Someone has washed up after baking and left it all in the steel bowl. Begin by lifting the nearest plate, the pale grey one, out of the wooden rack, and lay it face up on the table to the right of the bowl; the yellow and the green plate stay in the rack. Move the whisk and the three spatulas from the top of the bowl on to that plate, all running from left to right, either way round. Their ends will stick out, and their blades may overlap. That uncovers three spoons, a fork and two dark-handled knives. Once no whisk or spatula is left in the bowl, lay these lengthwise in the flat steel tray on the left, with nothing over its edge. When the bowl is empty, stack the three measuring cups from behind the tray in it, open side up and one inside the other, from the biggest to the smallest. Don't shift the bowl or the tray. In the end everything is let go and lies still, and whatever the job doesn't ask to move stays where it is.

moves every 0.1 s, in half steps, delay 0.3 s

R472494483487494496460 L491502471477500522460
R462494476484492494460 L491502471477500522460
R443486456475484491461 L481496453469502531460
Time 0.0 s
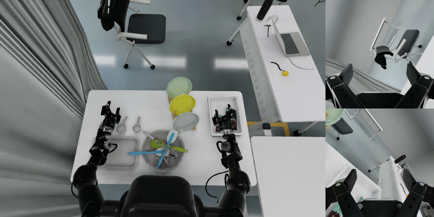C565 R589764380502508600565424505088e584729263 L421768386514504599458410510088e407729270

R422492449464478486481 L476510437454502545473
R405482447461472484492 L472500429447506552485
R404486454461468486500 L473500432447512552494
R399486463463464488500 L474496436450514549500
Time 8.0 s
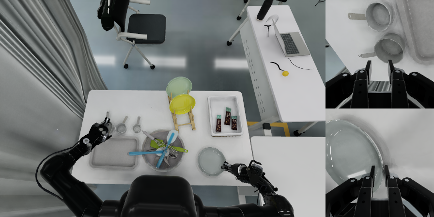C565 R593811293467592519580538453021e610706238 L410777350487589544540464584030e391694276

R413436537515470495524e506460517
R404440543517468494506e503472527
R398444548518466492500
R395448548519466493500
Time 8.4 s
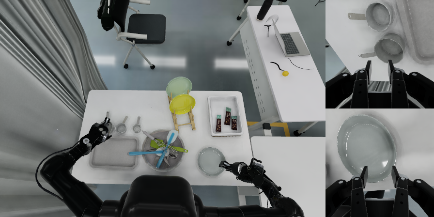C565 R586799293467593519585538464052e613698236 L410777350487589544540464584030e391694276

R386456545518466495500
R383460548518464495500
R379464547518462495500e475526572
R379468547518464495500e467520584
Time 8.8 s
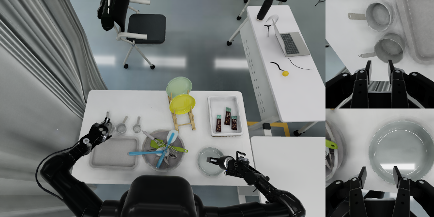C565 R567789301468592522593535489055e612697243 L410777350487589544540464584030e391694276

R381470551519464493500
R376474550519462493500
R373484545518462492500
R375490546518462492500e423508597
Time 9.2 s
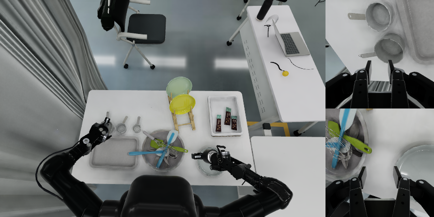C565 R544783310468592524594529516055e607702256 L410777350487589544540464584030e391694276

R375496543518462492500e414496598
R378496551521464492500
R378504546519464491500
R377510540517464491500
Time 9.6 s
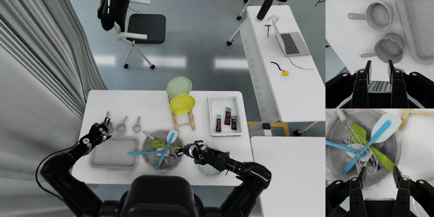C565 R521782318467591526588520543055e594708272 L410777350487589544540464584030e391694276

R377514540517464491500e381480560
R379516541518464489500e372470552
R426502531514478494500
R469496510504492498500
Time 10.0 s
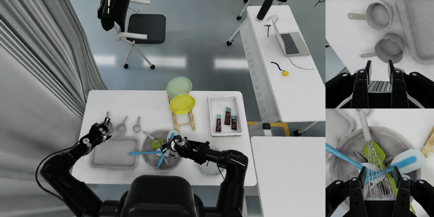C565 R497784327466589529576507565055e575709285 L410777350487589544540464584030e391694276

hold
hold
hold
hold
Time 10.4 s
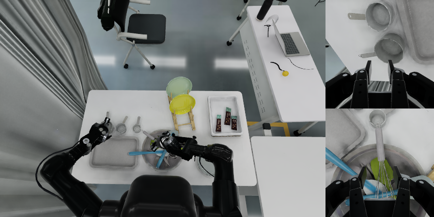C565 R485785331465589531567500575055e561706291 L410777350487589544540464584030e391694276

R497526503
R493552505
R492554500
R490540502e470504500
R487530505e470498503
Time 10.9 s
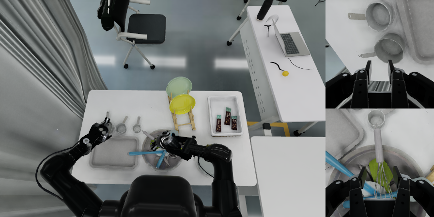C565 R485788332466588532566499575055e560706291 L410777350487589544540464584030e391694276

R488524511
R492514506501500501460
R497506500500502500460
R499502499500502500460
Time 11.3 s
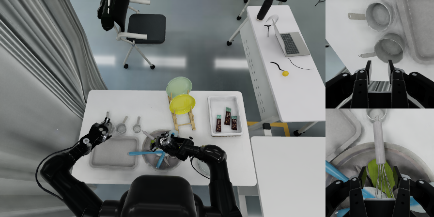C565 R483796333466589531567500575055e554709291 L410777350487589544540464584030e391694276

R497500497500500500476
R499500499499500501481
R499500499499500501481
R500500500500500500482
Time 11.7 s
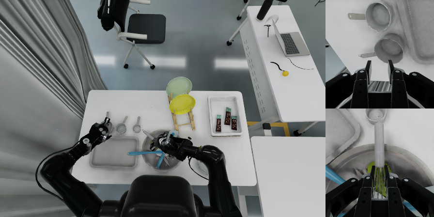C565 R483797334466589532567499574019e553709290 L410777350487589544540464584030e391694276

R501482501
R500464500
R500438503
R502424504
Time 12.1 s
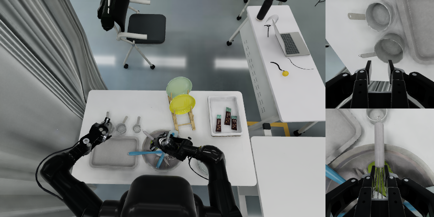C565 R482797333466589531567499574019e553709290 L410777350487589544540464584030e391694276

R500448506e509456514
R500482506e499472507
R503498503
hold
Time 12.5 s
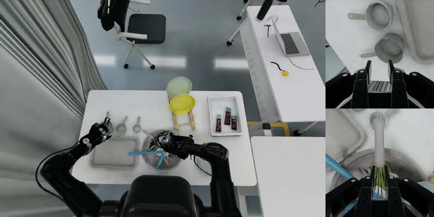C565 R482786333466589531567500574019e556704292 L410777350487589544540464584030e391694276

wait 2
R541470491499490499490
R580442483499482499490
R610430492501480496490
R616434489501480496490e593400481
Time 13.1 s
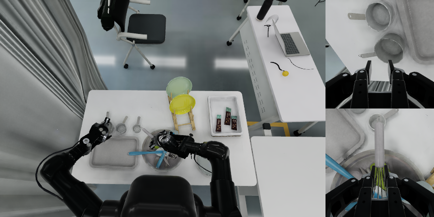C565 R483784332465589530565500576019e558699293 L410777350487589544540464584030e391694276

R620446487501478496490e585402469
R623452490503476497490
R625474487501476499490
R628492484500476500490
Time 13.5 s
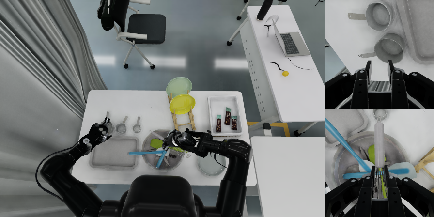C565 R502773327462590523552500585019e575685290 L410777350487589544540464584030e391694276

R628516481500478500490
R625530484501480499490
R618550480500480500490
R612562480500480500490
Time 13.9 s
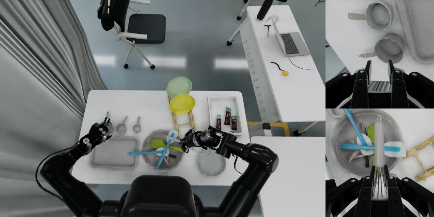C565 R525769323458590515533500594019e590675282 L410777350487589544540464584030e391694276

R607576478497482500490
R601582478499482501490
R592590478500482500490
R584596476499484499490
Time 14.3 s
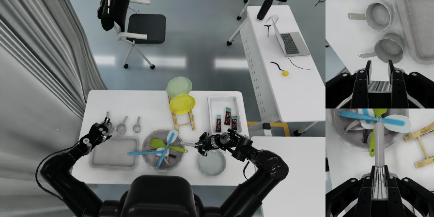C565 R548779319455589509517499599019e597678276 L410777350487589544540464584030e391694276

R549590482497490500490
R522584488
R501564493e467554516
R497546494e471538514
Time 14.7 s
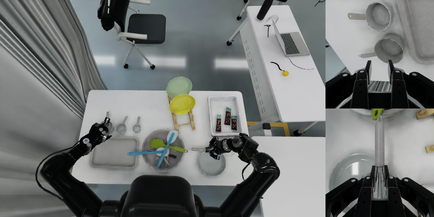C565 R565795316454589504505498600019e596690276 L410777350487589544540464584030e391694276

R497524497499498499514
R498510496499500499509
R500504497499500499507
hold
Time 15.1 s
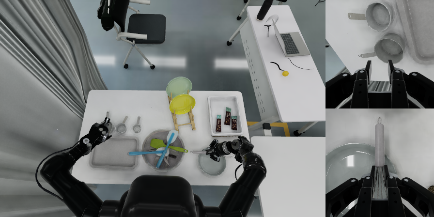C565 R566806315454589503504499600020e591700279 L410777350487589544540464584030e391694276

hold
hold
hold
hold
